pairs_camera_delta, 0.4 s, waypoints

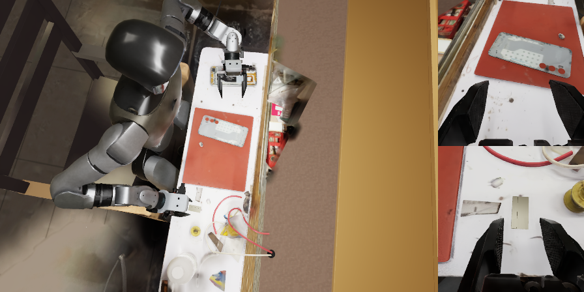R -95 189 991, 69 31 65, -15 95 -29, 35. L 41 -167 1037, 1 96 28, -100 2 -3, 63. Camera 1024, 0 -28 -96

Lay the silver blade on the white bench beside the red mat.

R: position x=-8 y=-14 z=-45 rotation rx=+0.1 ry=+0.8 rz=+0.3 grip=+1 | L: position x=+0 y=+0 z=+0 rotation rx=+0.6 ry=+0.4 rz=+0.5 grip=+1
